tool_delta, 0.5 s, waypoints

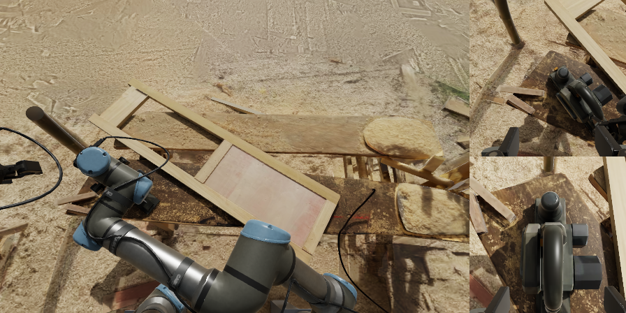R -453 846 309, -30 93 21, 57 0 82, 87. L -574 610 231, -13 93 35, 94 0 35, 74. Camera 1081, 0 90 43, 100 0 0

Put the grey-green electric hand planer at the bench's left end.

done
